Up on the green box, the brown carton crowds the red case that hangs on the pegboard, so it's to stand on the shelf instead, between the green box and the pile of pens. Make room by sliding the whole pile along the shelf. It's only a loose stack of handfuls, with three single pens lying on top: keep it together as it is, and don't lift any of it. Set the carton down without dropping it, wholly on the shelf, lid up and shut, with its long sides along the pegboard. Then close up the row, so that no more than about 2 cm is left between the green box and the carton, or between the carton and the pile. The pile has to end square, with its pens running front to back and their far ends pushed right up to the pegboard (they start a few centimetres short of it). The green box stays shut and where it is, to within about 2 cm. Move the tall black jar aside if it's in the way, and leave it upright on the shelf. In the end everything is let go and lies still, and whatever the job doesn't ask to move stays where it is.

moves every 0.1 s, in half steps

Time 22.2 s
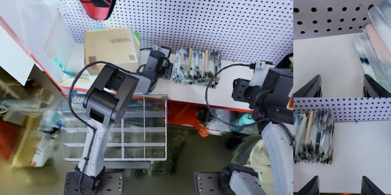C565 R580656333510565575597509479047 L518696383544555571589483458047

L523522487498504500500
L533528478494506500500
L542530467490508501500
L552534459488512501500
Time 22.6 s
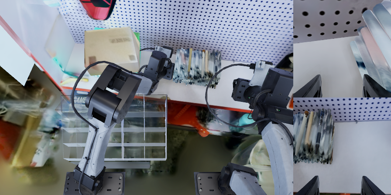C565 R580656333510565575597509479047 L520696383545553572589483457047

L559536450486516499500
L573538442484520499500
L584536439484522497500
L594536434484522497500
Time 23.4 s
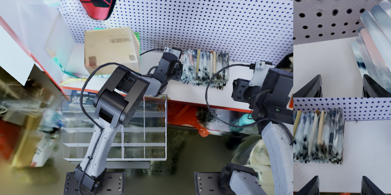C565 R580656333510565575597509479047 L528696382545552573589484457046

L600536430482520497500
L598534430482520497500
L598534430484520499500
L598534430484520499500
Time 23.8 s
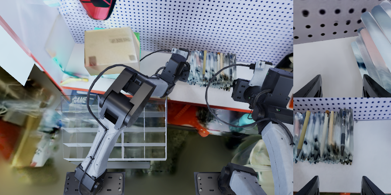C565 R580656333510565575597509479047 L537696381545552573589484456046

L584534433484518499500
L570534436484518499500
R500514504 L531522452486514499500
R500528508498498500500 L502510470490508499500
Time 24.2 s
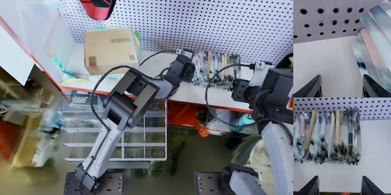C565 R580656333510565575597509479047 L540696380545552573589484456046

R501528510 L498510470490508499500
R501528514498500500500 L473502482492502500500
R503524520 L445494491492496504500
R503518518504500498500 L447492491492494504500
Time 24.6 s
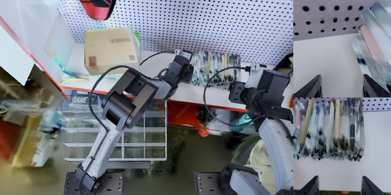C565 R579662334508569572597509479047 L539696379547551572588483455046

R503520516502500500500 L446474475489492513500
R505518518 L451458451485492521500
R503518520504500498500 L460448438485494523500
R503524518502500498500 L464432434489494525500
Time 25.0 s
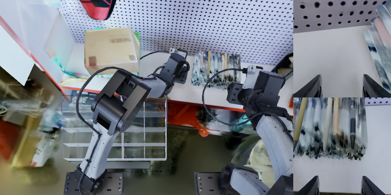C565 R579668335508571570597509479047 L531691375541559570590486459046

R503520518 L468432428490494527500
R503520518504500500500 L465444420488494529500
R503522518502500500500 L469448416486492527500
R503524520 L473452413483488525500
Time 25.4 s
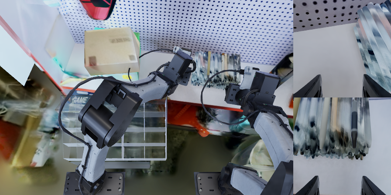C565 R580673336508573568597509480047 L530680365535565568591494460046

R503522518502500500500 L475460417483486523500
R503524518 L499478422483480513500
R501524518502500498500 L522488431484476503500
R501522518 L531490444486474497500
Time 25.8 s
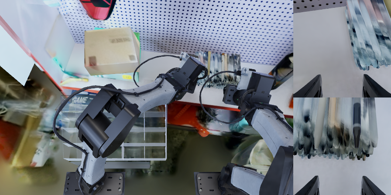C565 R579678338507575566598509480047 L534677353529572563593495464046

R501524516502500500500 L539506450488474495500
R503526516502500500500 L539526456486474497500
R503524516 L530538462486476501500
R503526514502500500500 L523552475490480503500
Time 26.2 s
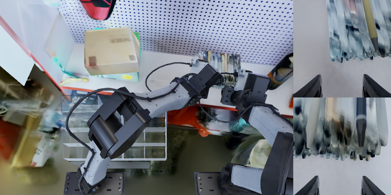C565 R579684339506576564598509480047 L544680347527575561595489471046

R501524514502500500500 L515550489494484502500
R501522514 L514548499498486504500
R501514512 L508530502502490502500
R501510510504502498500 L506520506504492502500
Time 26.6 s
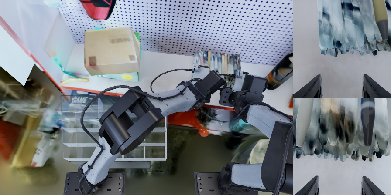C565 R579688340506577563598509480047 L546688346524577559596489475046

R501508510 L508512506506492500500
R501510510502502500500 L508518506504494502500
R502512508 L506520502504494504500
R502510508 L504516502504494504500
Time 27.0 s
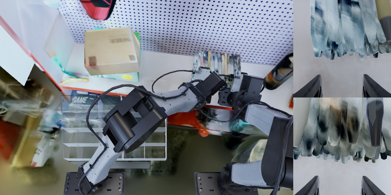C565 R579690340506578563598508480047 L547691347524577559596489476046

R502506508 L504512502504494502500
R500506508502500500500 L506510504504494502500
R500508506 L504512504504494502500
R500506506 L502510502504494504500
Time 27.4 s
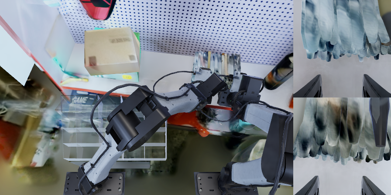C565 R579691340506578562598508480047 L549693347524577560596489476046

R502500506 L500504500504494504500
R502498506 L498500498504496504500
R502498506 L498496498504496502500
R502498506 L496496498502496504500
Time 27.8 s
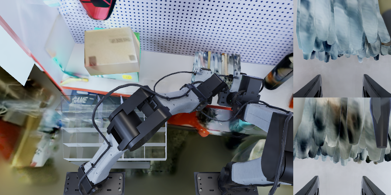C565 R579691341506578563598508480047 L549694347524576560596489476046

R502498504 L496498498502496504500
L494498498
L494500498
L492502498
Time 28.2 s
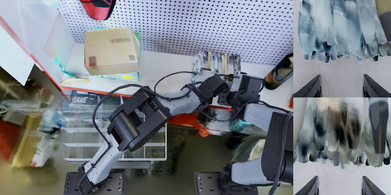C565 R579691341506577564598508480047 L549693347522576561597490477046

L494502498
hold
hold
hold
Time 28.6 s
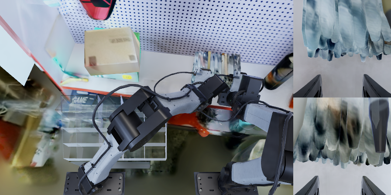C565 R579691341506577563598508480047 L548694347521576561597491478046

hold
hold
R502510500 L502512502498500500500
R504518502496500500500 L502524504498500502500
R506522506 L502534508496500504500
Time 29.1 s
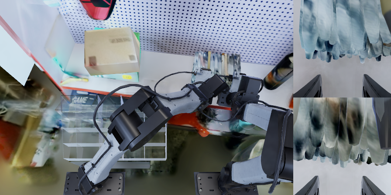C565 R579693341506578562598508480047 L549695348521576561597491478046

R507520510496500500500 L501542510494500506500
R509506523 L501530518
R510500531 L501524522
R510500533 L496524526496500504500
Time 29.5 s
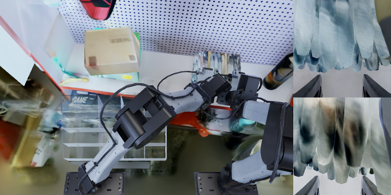C565 R580695344506578562598508480047 L552696350521576562597491478046

R510500531 L492524531
R508502530498502500500 L488522535496498504500
R508502528 L488522537
R508502530 L488520541498498502500
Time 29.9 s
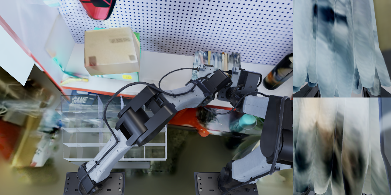C565 R580695348506578562598508480047 L552696353519576562597492479046

R508502528500502500500 L489518545500496498500
R508500526 L485516543
R505500518 L484516535
R505500518 L484514535502496498500
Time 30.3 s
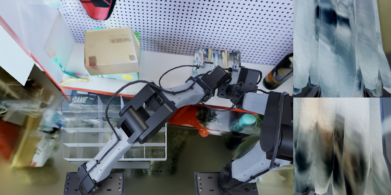C565 R581695351506578563598508480047 L553696357520576562598491480046

R505500518502502500500 L484512537504494498500
R507498522 L484512541504494498500
R507498524 L485510545506492498500
R507498524 L485508543506494498500
